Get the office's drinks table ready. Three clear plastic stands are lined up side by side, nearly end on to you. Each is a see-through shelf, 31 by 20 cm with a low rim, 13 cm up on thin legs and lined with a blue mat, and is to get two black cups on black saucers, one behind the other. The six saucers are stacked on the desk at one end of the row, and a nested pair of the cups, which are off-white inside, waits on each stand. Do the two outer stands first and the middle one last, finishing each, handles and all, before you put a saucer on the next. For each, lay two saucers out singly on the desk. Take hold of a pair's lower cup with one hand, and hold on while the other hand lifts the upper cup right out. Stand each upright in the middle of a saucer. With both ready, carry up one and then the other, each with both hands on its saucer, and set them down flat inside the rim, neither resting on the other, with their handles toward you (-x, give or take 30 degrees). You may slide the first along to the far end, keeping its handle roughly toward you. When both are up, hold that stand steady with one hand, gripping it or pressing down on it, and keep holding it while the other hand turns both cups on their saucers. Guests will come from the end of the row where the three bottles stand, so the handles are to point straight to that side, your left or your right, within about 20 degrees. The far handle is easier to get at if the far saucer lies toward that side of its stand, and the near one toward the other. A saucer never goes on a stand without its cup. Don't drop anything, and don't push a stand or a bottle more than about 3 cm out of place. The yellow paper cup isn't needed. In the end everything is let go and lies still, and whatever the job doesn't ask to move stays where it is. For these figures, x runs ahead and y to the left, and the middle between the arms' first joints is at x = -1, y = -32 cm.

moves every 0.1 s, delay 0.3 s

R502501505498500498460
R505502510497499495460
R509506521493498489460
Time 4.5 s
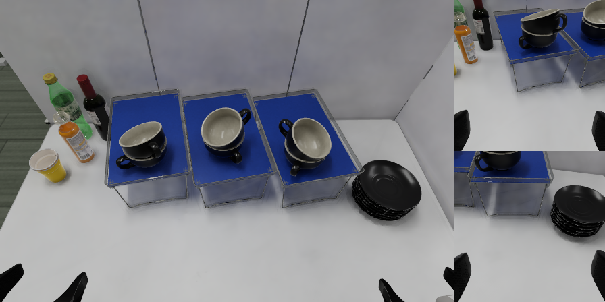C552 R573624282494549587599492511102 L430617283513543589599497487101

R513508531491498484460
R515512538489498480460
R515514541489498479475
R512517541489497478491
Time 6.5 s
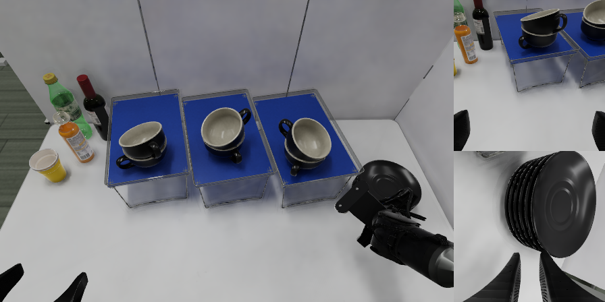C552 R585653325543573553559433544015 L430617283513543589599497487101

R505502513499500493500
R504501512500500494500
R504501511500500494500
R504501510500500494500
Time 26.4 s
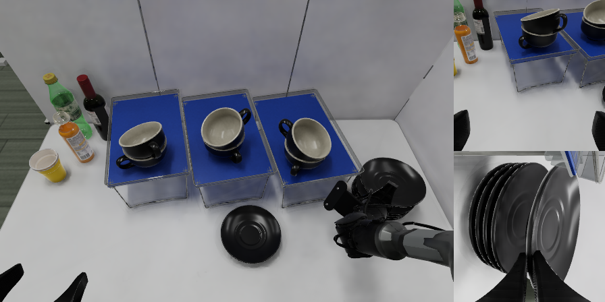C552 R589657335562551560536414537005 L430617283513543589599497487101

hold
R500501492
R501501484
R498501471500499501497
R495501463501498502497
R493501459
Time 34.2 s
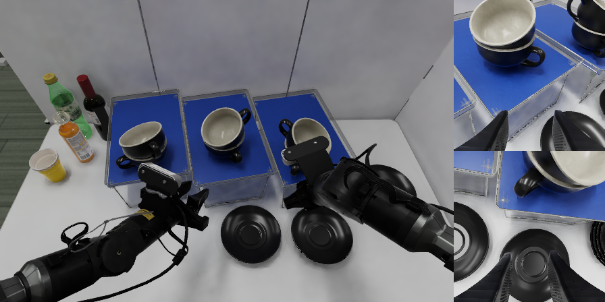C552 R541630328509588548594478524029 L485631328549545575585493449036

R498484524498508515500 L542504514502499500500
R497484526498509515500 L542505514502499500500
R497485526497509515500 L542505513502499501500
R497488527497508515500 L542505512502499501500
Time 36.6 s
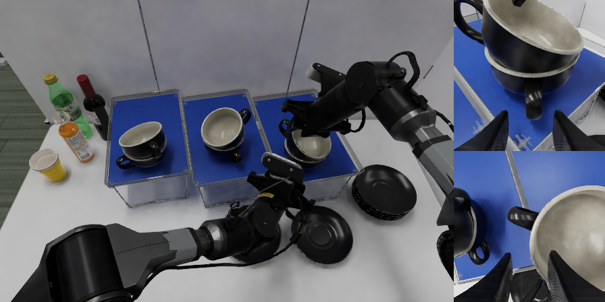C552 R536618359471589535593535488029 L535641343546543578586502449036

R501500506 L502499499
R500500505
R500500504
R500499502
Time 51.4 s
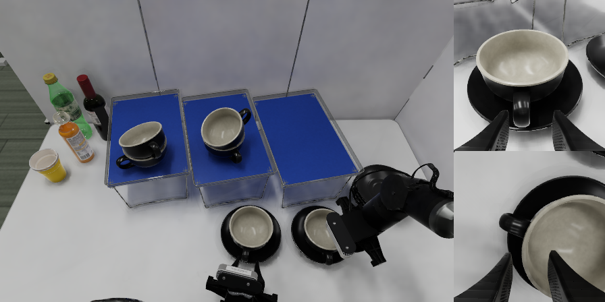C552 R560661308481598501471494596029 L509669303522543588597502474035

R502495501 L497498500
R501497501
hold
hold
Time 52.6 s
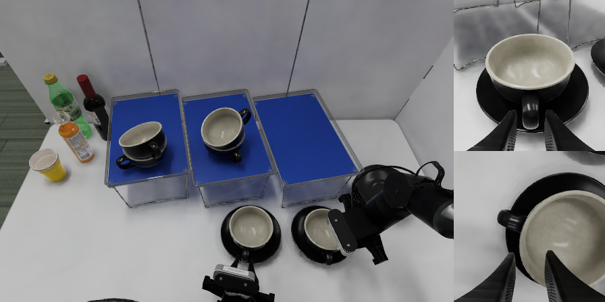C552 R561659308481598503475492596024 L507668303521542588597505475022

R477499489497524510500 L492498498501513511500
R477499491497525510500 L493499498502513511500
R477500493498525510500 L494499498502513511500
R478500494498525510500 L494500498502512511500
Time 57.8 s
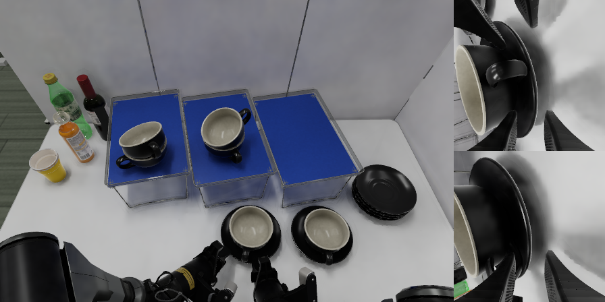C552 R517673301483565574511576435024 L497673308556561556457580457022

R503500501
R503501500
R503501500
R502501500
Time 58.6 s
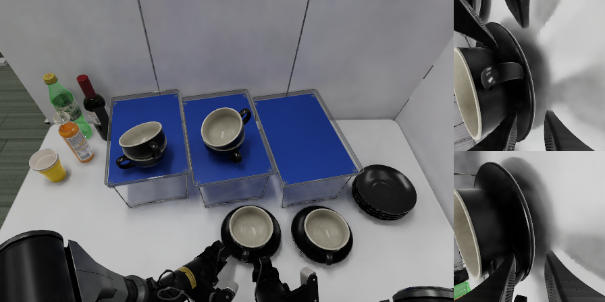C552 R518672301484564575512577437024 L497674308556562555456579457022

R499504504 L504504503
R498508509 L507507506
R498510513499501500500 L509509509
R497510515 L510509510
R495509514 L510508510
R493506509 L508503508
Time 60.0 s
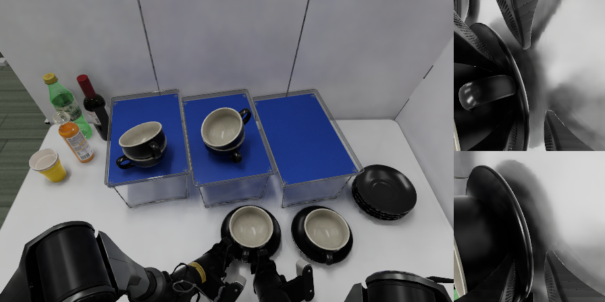C552 R517677307485564575513577438024 L501680312556562555456578456022

R499502498 L499503497499501501495
R499502498 L499503498499501501495
R500502498 L499503498499500501495
R500499498 L499500498
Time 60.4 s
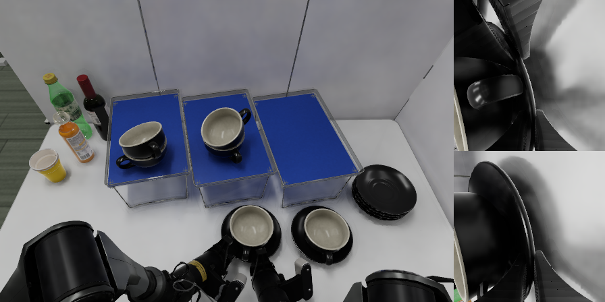C552 R517677307485563576514577438006 L502678313556561556457579457006

R500496498 L499497497
R500489499501501501496 L499490498501501499495
R500482499503500501496 L499482497502501498495
R501479500504500501496 L499480498503500497495
R502479501505500500496 L499481498503500497496
R503482503506500498497 L501484500504501498496
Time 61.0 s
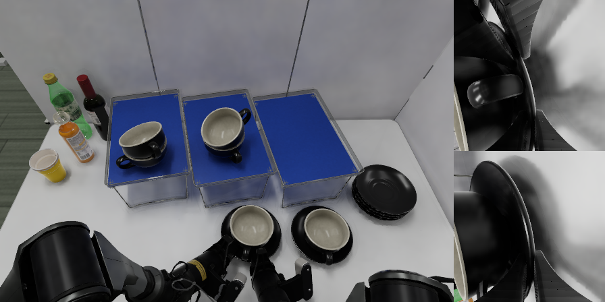C552 R517676307484563576512577438006 L502677313556561556457579457005

R504483504507500498497 L502485502505501498496
R504485506507500497497 L503487503505501498496
R504486507507500497497 L502487503505501498496
R504486507507499497497 L502487504505500498496
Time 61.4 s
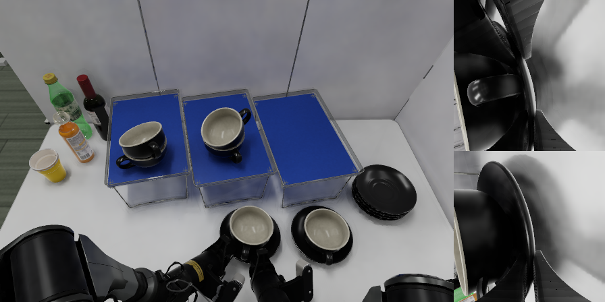C552 R516673305483564575509577437005 L501675311557561555457579456004

R504486507507499497497 L502488504505500498496
R504488506506499498497 L502490503505501498496
R504491505505500498497 L502493502504501499496
R503495503503500499497 L502496501
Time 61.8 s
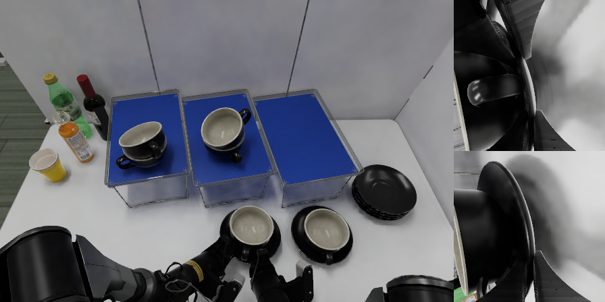C552 R516672306483563576510578438005 L501674311557561556458580456004

R502498501
hold
hold
hold
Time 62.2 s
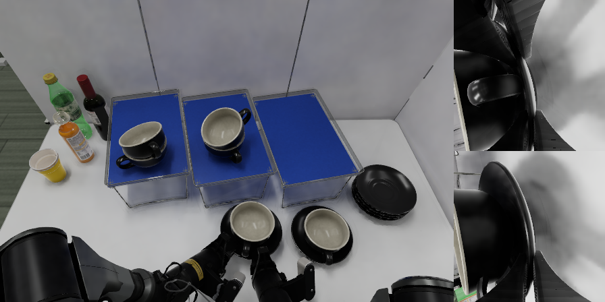C552 R516670306484560578511580441005 L501671312558558558460582459004

hold
R501496500 L500497498
R501492499501500500497 L500494497
R501481497503500500497 L501483496501502499496
R501472496505501500497 L501474494
R502462496507501500497 L501464493501503498496
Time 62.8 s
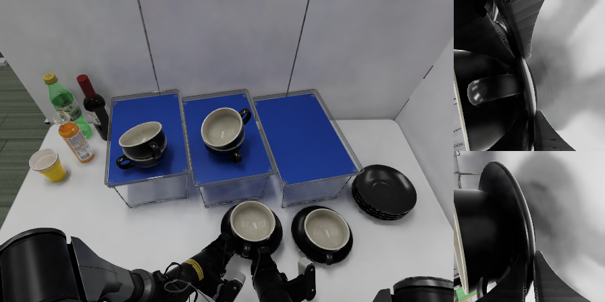C552 R517669306483560579511580441005 L502671312558557558460582460004

R502456496508502500497 L501458493501503497496
R502452501508502500497 L502455498501502496496
R502451506508502500497 L503454503501502496496
R506454516507503500497 L508456513500502497496
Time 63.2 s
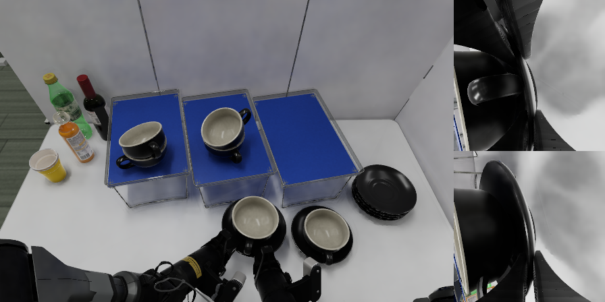C552 R517660305483555582510583446005 L502661311561554558459584464004

R509456524506504501497 L511459521498502497496
R513463531504504501497 L515466529497501497496
R515468535503503500497 L517471532497500497496
R510479528 L513482524496500498496
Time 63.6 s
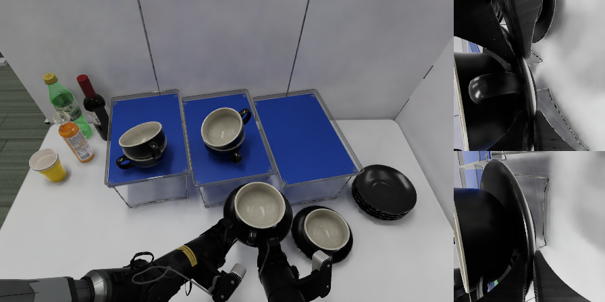C552 R519646306484549586509587452005 L504647313564551557459586470004

R513485530 L515488526496499498496
R516488533500502501497 L519491530495499498496
R513490528 L516493525496499498496
R516491530 L518494526496498498496
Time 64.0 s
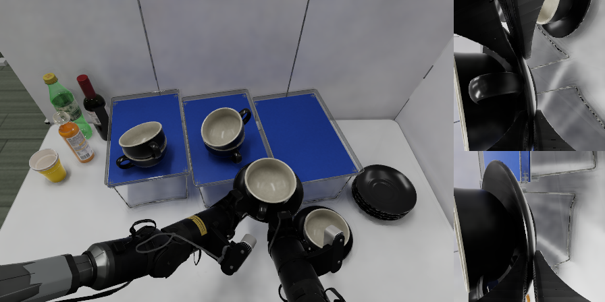C552 R524637316487547587508588453005 L509638323566550556459587471004

R518492534 L521495530496498499496
R515493529 L518496525497498499496
R517494530 L520497526497498499496
R520495532 L522499528496498499496
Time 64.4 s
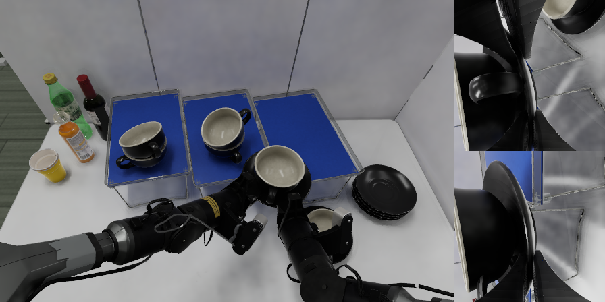C552 R529636323488548587508588452005 L514637330566551555459586470004

R516495527 L519499524496498499496
R518496528500499501497 L521499524497498499496
R521497531 L523501526497497499496
R517496527500498501497 L519501523497497499496
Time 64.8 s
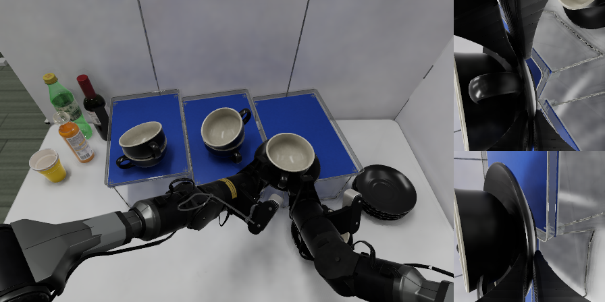C552 R536636332489548587507588452005 L521637339565552555458585469004

R518497529499497501497 L520501524497496499496
R521497532499497501497 L522502527498495499496
R516496528499497501497 L518501523498495500496
R517496527499497501497 L518500522499495500496
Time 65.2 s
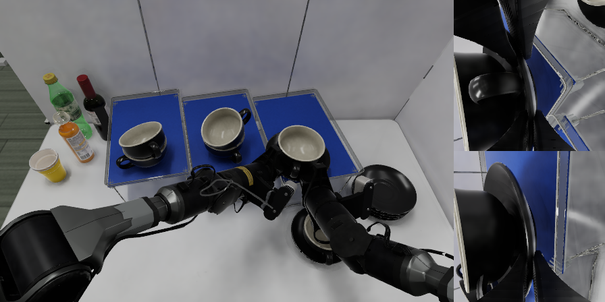C552 R544637340488550586508586450005 L530639347565553554459585467004

R518497527498496501497 L519500522500494500496
R517498525497496501497 L518501520500495499496
R514499521497497501497 L515502516500495499496
R507502515498498501497 L508505511501497500496
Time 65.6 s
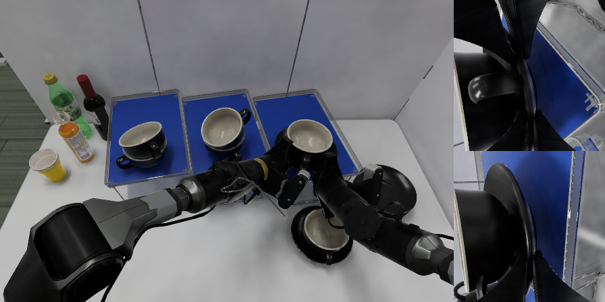C552 R552639347486553584510585448005 L537641353563554556460584464004

R503504511 L505507508
R500506509 L502508506
R500506508 L501509505
R500507506 L501510504
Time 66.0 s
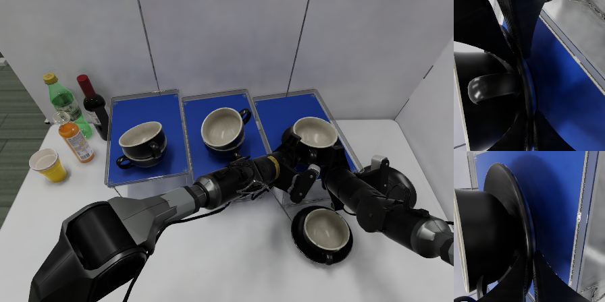C552 R555642351484556581511583445005 L540644356561554558462584462004

R500507505 L501510502
R500506503 L501509501
R500506502 L501508500
R500506502497500501497 L501508500
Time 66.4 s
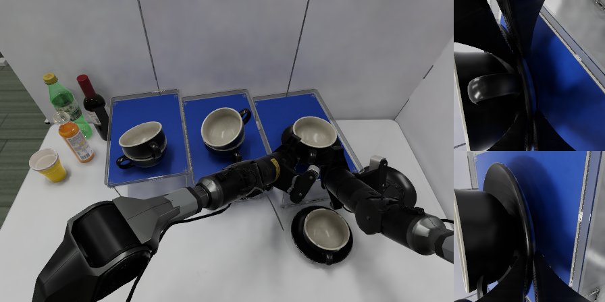C552 R556642352483554583511584448005 L540644358561552560462585464004

R500505502497500501497 L501508500
R500505502497500501514 L500508500497499500514
R500505502497501500511 L500508500498499500510
R500505502497501501508 L500506500498499500507
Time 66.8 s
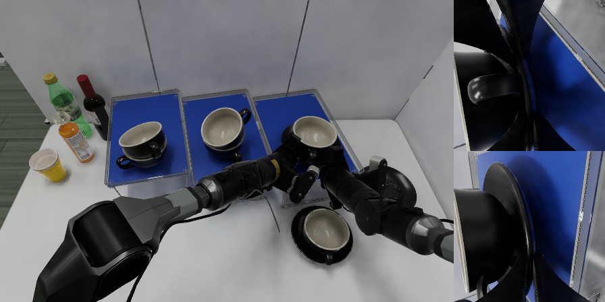C552 R556643352483553583511585448005 L540644358561552560462586465004

R500504501497501501500 L499501501497497497500
R499504499497501501500 L498500502498497498500
R500503498 L498499502
R501498493 L494496498
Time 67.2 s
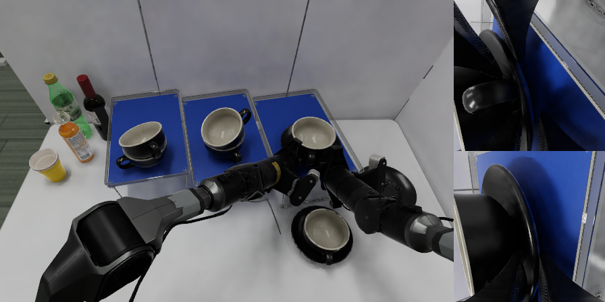C552 R556643353483553583511585448015 L541646357561553559461585465014

R501493488 L490492493
R502486482 L485486488
R503484476 L483480485
R502490481 L488483489
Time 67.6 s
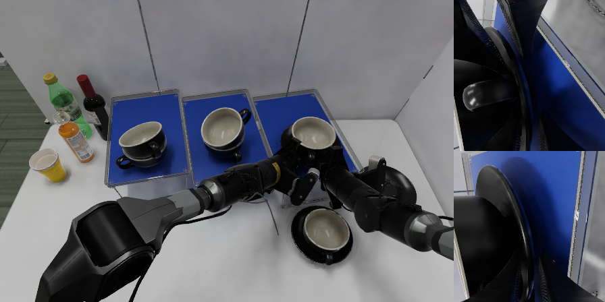C552 R556643352484555582511583446015 L540646357561553560462585463014

R500495488 L494487494
R499500493 L498492498
R499502494 L498495499
R499502495 L498496499
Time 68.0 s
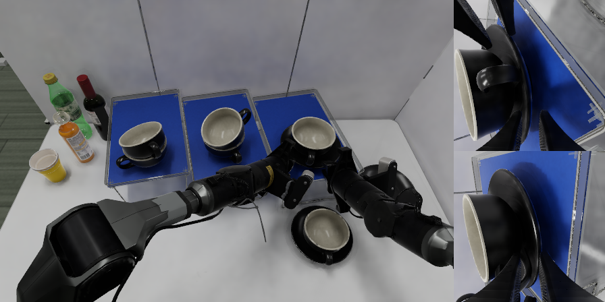C552 R557638348484555582510584446015 L536642354560553560462585463014

R499501495 L498495499
R498500496 L499495500
R499500498 L500497500
hold
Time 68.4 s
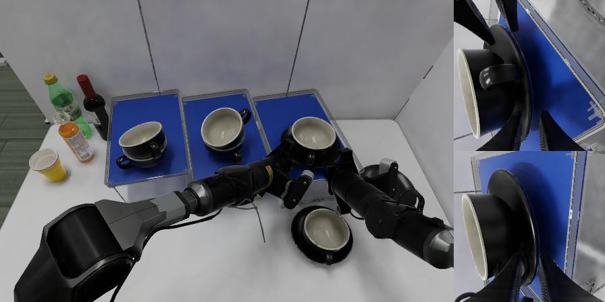C552 R558639347484555582510584446015 L536642353560553560462585463014

hold
hold
hold
R500499497500498498500 L499498497
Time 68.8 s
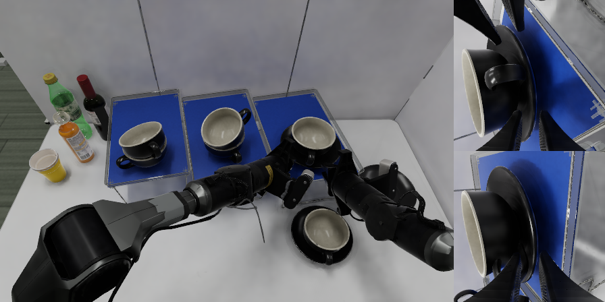C552 R557639346484555582511584446015 L536641353561552560462585463014

R500498495499496497500 L500497493499499501500
R500495491498491492540 L501494482498498502500
R501493488497487487540 L502493473498497502500
R501494490497484484540 L503495466497495502500
R500494495498483482540 L505498463496494502500
R498495499498482482536 L505506465497494503500
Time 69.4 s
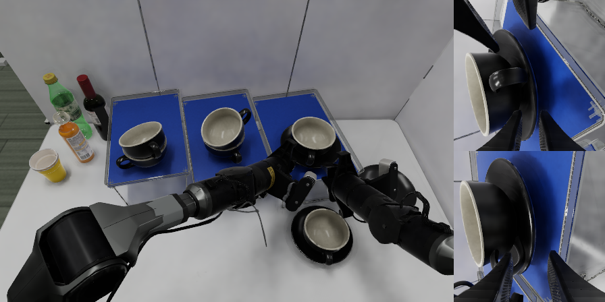C552 R556638344481557580519582446038 L536639350559553560462585463014

R498495500498482482519 L505513466497494503500
R497495500497482483505 L504519468497494503500
R497496500497483482500 L504521470497494503500
R498497500498483480500 L504524471497494503500
